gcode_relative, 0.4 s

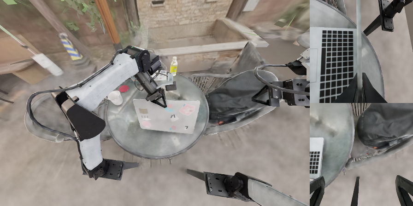R 271 -354 317, 46 0 -89, 0 -100 0, 98. L 285 5 227, -35 -58 -74, -92 4 40, 4. Camera 59 3 575, 55 12 -82, 10 -99 -7

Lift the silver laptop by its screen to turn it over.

T1 G91 G1 X0.0 Y0.0 Z0.0 A0.0 B0.0 C0.0 S98.2
T2 G91 G1 X0.5 Y-0.3 Z1.3 A-0.1 B0.0 C0.2 S0.0
